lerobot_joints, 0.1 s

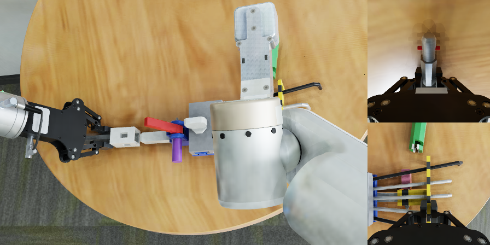R joints 67 30 -89 -82 123 31 -57, 501 -116 48, 35 2 -94, 8 -100 1, 5. L joints -81 29 129 -55 124 1 41, 496 152 17, 4 -50 -86, 100 7 1, 16. Camera 309 -208 715, 28 31 -91, 10 -95 -29
{"right_j1.pos": 67.0, "right_j2.pos": 30.2, "right_j3.pos": -89.0, "right_j4.pos": -81.7, "right_j5.pos": 122.9, "right_j6.pos": 30.6, "right_j7.pos": -56.7, "right_grip.pos": 7, "left_j1.pos": -81.0, "left_j2.pos": 28.6, "left_j3.pos": 128.7, "left_j4.pos": -55.3, "left_j5.pos": 124.3, "left_j6.pos": 1.2, "left_j7.pos": 41.3, "left_grip.pos": 23}

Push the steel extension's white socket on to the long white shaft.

{"right_j1.pos": 67.0, "right_j2.pos": 30.2, "right_j3.pos": -89.0, "right_j4.pos": -81.7, "right_j5.pos": 122.9, "right_j6.pos": 30.6, "right_j7.pos": -56.7, "right_grip.pos": 0, "left_j1.pos": -81.0, "left_j2.pos": 28.8, "left_j3.pos": 128.4, "left_j4.pos": -56.7, "left_j5.pos": 124.0, "left_j6.pos": 0.3, "left_j7.pos": 40.4, "left_grip.pos": 0}
